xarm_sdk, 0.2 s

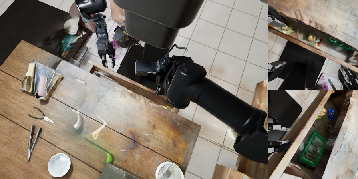R 60 -182 -76, 53 37 -76, 55 -83 -2, 26. L 86 90 29, 7 -18 -98, -92 -40 1, 86. Camera 340 100 691, -27 -13 -96, -43 90 0
right.set_servo_cartesian([60.1, -181.9, -76.3, -178.7, -40.3, 32.8])
right.set_gripper_position(209)
left.set_servo_cartesian([86.1, 90.5, 28.6, 179.6, -10.9, -66.1])
left.set_gripper_position(686)

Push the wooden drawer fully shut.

right.set_servo_cartesian([116.7, -184.6, -72.5, -179.4, -41.8, 32.7])
right.set_gripper_position(216)
left.set_servo_cartesian([86.0, 90.4, 28.8, 179.7, -10.9, -66.1])
left.set_gripper_position(684)
